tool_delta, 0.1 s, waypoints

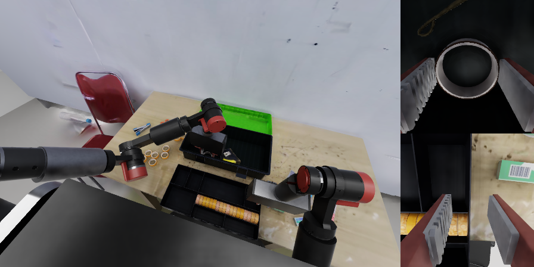R 207 577 158, 5 99 13, 95 0 -31, 29. L 23 634 383, 0 100 0, 90 0 -44, 47. Base. Head 18 52. Camera 660, -1 78 62, 100 1 0

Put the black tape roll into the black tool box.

R501500499500499500499 L500500500500499501517 B500500500 E500498
